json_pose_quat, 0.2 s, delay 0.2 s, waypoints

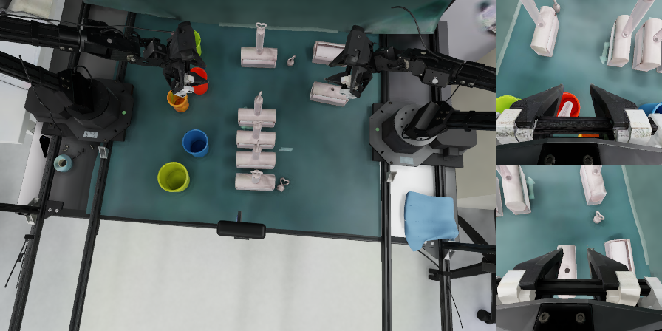R 122 -213 134, 22 63 -75, 98 -17 14, 35. L 88 139 136, 17 -66 -73, -98 -20 -4, 39. Camera -315 -9 901, 20 1 -98, 8 -100 1
{"right": {"position": [0.122, -0.213, 0.134], "rotation": [0.174, -0.699, -0.620, -0.310], "gripper": 0.035}, "left": {"position": [0.088, 0.139, 0.136], "rotation": [0.215, 0.717, -0.593, 0.297], "gripper": 0.039}}

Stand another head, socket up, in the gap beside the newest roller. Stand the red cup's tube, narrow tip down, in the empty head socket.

{"right": {"position": [0.115, -0.265, 0.107], "rotation": [0.145, -0.730, -0.629, -0.226], "gripper": 0.036}, "left": {"position": [0.098, 0.163, 0.132], "rotation": [0.172, 0.747, -0.596, 0.238], "gripper": 0.040}}
